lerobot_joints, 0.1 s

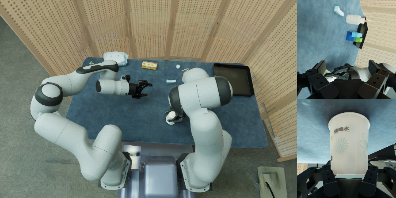R joints 57 26 -57 -154 82 98 -37, 296 -86 73, -16 84 -51, -98 -19 0, 50. L joints 70 61 -67 -129 156 205 151, 426 51 187, 21 -87 -45, 29 -38 88, 85. Camera -161 37 1158, 47 1 -88, 3 -100 0
{"right_j1.pos": 57.4, "right_j2.pos": 25.6, "right_j3.pos": -56.9, "right_j4.pos": -154.3, "right_j5.pos": 81.6, "right_j6.pos": 98.1, "right_j7.pos": -36.8, "right_grip.pos": 58, "left_j1.pos": 70.3, "left_j2.pos": 60.6, "left_j3.pos": -66.8, "left_j4.pos": -129.0, "left_j5.pos": 155.9, "left_j6.pos": 204.7, "left_j7.pos": 150.6, "left_grip.pos": 100}

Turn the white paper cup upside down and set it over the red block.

{"right_j1.pos": 57.5, "right_j2.pos": 25.9, "right_j3.pos": -56.8, "right_j4.pos": -154.0, "right_j5.pos": 81.7, "right_j6.pos": 98.0, "right_j7.pos": -36.8, "right_grip.pos": 58, "left_j1.pos": 70.3, "left_j2.pos": 60.6, "left_j3.pos": -66.8, "left_j4.pos": -129.0, "left_j5.pos": 155.9, "left_j6.pos": 204.7, "left_j7.pos": 150.6, "left_grip.pos": 100}
